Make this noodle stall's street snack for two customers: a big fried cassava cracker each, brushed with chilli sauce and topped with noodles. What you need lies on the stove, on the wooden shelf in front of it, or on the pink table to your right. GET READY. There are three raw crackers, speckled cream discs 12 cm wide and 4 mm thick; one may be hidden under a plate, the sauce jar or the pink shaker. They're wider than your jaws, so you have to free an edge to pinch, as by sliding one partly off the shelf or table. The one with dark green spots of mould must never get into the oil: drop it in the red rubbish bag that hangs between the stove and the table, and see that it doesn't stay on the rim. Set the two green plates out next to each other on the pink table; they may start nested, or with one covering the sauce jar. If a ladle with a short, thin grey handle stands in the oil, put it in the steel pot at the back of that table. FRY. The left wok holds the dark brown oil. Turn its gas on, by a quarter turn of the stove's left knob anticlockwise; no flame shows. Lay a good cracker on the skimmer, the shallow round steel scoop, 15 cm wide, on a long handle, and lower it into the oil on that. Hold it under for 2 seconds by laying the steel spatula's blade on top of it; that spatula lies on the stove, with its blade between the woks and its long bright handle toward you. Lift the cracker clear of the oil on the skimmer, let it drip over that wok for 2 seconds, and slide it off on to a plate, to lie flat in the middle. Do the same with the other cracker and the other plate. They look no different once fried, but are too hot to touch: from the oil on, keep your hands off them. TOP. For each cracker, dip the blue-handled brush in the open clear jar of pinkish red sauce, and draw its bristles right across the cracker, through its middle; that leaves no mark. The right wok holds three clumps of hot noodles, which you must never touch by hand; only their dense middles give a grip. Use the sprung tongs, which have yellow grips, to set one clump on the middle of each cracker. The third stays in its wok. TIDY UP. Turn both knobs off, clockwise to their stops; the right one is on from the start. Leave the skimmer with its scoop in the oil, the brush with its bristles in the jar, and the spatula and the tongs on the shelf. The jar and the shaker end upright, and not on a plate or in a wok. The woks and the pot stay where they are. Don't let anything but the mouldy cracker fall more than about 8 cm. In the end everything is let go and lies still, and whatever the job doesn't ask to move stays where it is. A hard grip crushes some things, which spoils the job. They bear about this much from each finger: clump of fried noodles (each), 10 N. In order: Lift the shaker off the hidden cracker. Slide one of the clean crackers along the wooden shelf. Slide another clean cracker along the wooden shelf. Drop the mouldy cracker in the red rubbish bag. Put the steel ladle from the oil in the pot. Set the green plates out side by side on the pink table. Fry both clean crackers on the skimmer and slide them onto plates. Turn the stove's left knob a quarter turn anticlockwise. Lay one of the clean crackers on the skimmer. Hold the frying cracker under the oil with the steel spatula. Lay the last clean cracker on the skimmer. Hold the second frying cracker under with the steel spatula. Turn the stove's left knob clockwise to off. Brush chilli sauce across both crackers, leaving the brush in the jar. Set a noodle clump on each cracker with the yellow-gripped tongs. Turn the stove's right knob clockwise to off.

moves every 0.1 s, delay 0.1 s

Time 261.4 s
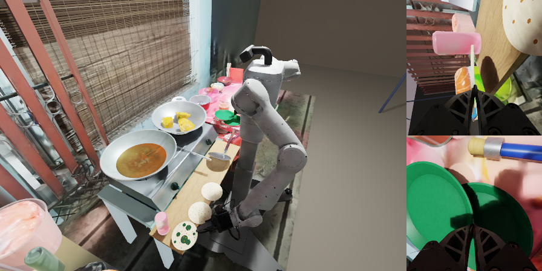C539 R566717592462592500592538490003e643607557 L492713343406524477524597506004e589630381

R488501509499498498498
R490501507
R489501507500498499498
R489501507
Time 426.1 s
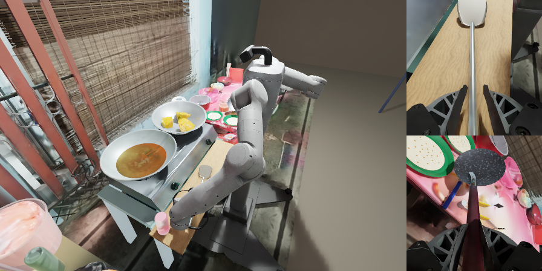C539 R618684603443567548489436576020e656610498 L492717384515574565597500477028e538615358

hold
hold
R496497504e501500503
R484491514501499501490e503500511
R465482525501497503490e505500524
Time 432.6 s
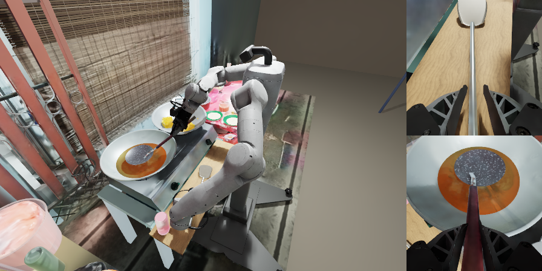C539 R458659443449583477461502592020e522609532 L492717384515574565597500477028e538615358

R500514500
R500515500
R499516501
R499516500499500500490
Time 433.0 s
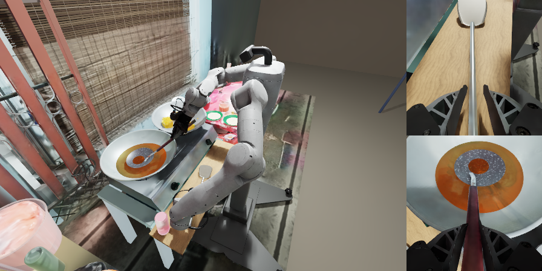C539 R458664443449583477461502592020e522612531 L492717384515574565597500477028e538615358

R499512501
R500511502
R499511501
R500511501
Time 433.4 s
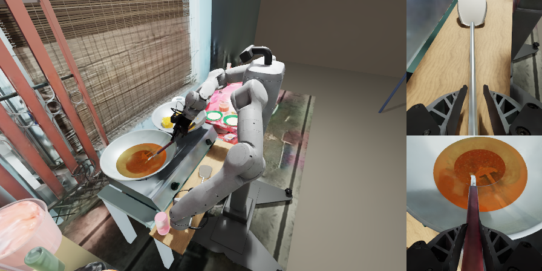C539 R458669443449582476461503592020e523614532 L492717384515574565597500477028e538615358

R500509501
R500505501500500500516
R500503501500500500516
R500501501500500500513
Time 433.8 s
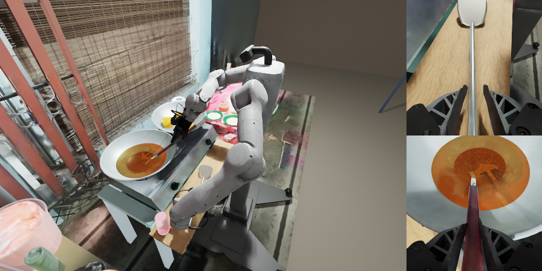C539 R458671443449582476461503592027e523615531 L492717384515574565597500477028e538615358

hold
R500502501
R500502501
R500502501
R500495501
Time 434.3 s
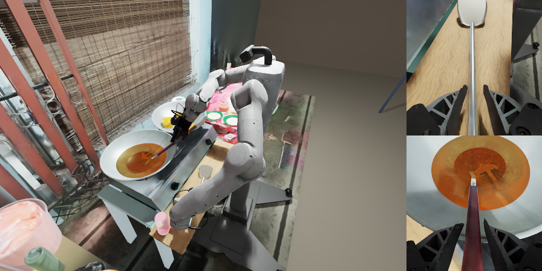C539 R458671443449582476461503592034e523615532 L492717384515574565597500477028e538615358

R501489501
R501483500
R501483500
R500486500
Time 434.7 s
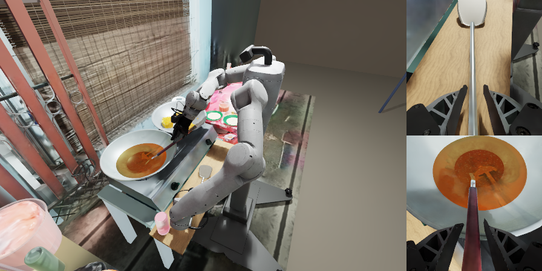C539 R459668443449583476461503592034e523613532 L492717384515574565597500477028e538615358

R500486500
R501485501
R501483500
R501483500
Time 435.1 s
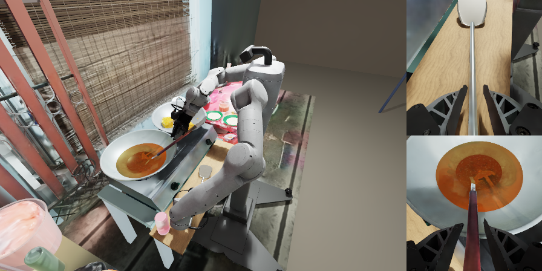C539 R459663444449583476461503592034e522611533 L492717384515574565597500477028e538615358

R500486500
R500492500
R500497500
hold
